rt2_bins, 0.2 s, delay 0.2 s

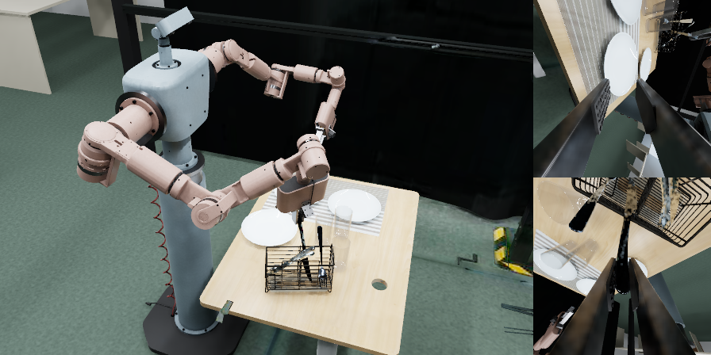R 493 -158 210, -12 25 -96, -70 -71 -9, 14. L 403 403 118, -6 -83 -55, -5 -55 83, 30. Camera 784 -1241 1123, -28 78 -56, 94 34 0

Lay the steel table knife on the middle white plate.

0 127 131 136 128 128 128 255 128 128 128 128 128 128 160
